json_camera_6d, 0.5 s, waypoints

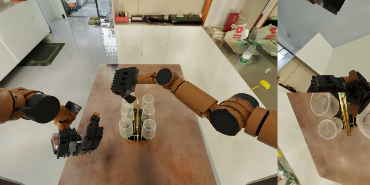R -60 17 803, 40 54 74, 50 55 -67, 44, tips -88 -60 159, -118 -137 141, -77 -139 149, -37 -90 42, -19 -109 36. L -185 105 528, 43 -90 3, 6 0 -100, 106, tips -93 59 160, -144 173 147, -120 195 145, -37 90 42, -19 109 34. Base. Head 0 49. Camera 799, 2 -67 -74
{"right": {"position": [-0.060, 0.017, 0.803], "rotation": [0.767, -0.640, 0.048, 0.501, 0.551, -0.668], "gripper": 0.044, "thumb": [-0.088, -0.060, 0.159], "index": [-0.118, -0.137, 0.141], "middle": [-0.077, -0.139, 0.149], "ring": [-0.037, -0.090, 0.042], "little": [-0.019, -0.109, 0.036]}, "left": {"position": [-0.185, 0.105, 0.528], "rotation": [-0.902, -0.429, -0.054, 0.060, 0.000, -0.998], "gripper": 0.106, "thumb": [-0.093, 0.059, 0.160], "index": [-0.144, 0.173, 0.147], "middle": [-0.120, 0.195, 0.145], "ring": [-0.037, 0.090, 0.042], "little": [-0.019, 0.109, 0.034]}, "base": [0.000, 0.000, 0.000], "head": [0.000, 0.848]}

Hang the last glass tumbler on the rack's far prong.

{"right": {"position": [-0.059, 0.034, 0.822], "rotation": [0.761, -0.647, 0.038, 0.499, 0.547, -0.673], "gripper": 0.040, "thumb": [-0.088, -0.060, 0.159], "index": [-0.118, -0.137, 0.141], "middle": [-0.077, -0.139, 0.149], "ring": [-0.038, -0.091, 0.042], "little": [-0.019, -0.109, 0.036]}, "left": {"position": [-0.185, 0.105, 0.527], "rotation": [-0.902, -0.429, -0.054, 0.060, 0.000, -0.998], "gripper": 0.106, "thumb": [-0.093, 0.059, 0.160], "index": [-0.144, 0.173, 0.147], "middle": [-0.121, 0.195, 0.145], "ring": [-0.037, 0.090, 0.042], "little": [-0.019, 0.109, 0.034]}, "base": [0.000, 0.000, 0.000], "head": [0.000, 0.847]}
